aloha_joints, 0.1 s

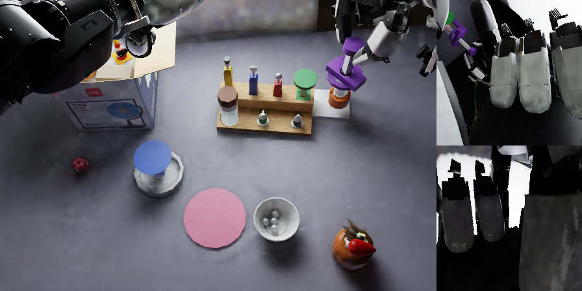R joints -6 -72 101 51 -31 -107, 579 -155 173, -27 66 -70, -92 -39 -1, 26, tips 40 97 68, 43 45 73, 22 73 5, 37 71 -9, 48 71 -25. L joints -8 -64 66 12 22 86, 555 108 265, 2 -23 -97, 69 -70 18, 24, tips 45 -96 69, 44 -46 72, 22 -72 11, 34 -72 -3, 47 -70 -18. Camera 136 -7 712, 47 7 -88, 1 -100 -8
[-0.148, -1.112, 1.156, 0.206, 0.380, 1.508, 0.26, 0.045, -0.096, 0.069, 0.044, -0.046, 0.072, 0.022, -0.072, 0.011, 0.034, -0.072, -0.003, 0.047, -0.070, -0.018, -0.106, -1.263, 1.769, 0.898, -0.533, -1.860, 0.28, 0.040, 0.097, 0.068, 0.043, 0.045, 0.073, 0.022, 0.073, 0.005, 0.037, 0.071, -0.009, 0.048, 0.071, -0.025]

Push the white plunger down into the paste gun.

[-0.148, -1.112, 1.156, 0.206, 0.380, 1.508, 0.31, 0.045, -0.096, 0.069, 0.044, -0.047, 0.072, 0.022, -0.072, 0.011, 0.034, -0.072, -0.003, 0.047, -0.070, -0.018, -0.109, -1.294, 1.828, 0.921, -0.569, -1.872, 0.18, 0.040, 0.097, 0.068, 0.043, 0.045, 0.073, 0.022, 0.073, 0.005, 0.037, 0.071, -0.009, 0.048, 0.071, -0.025]
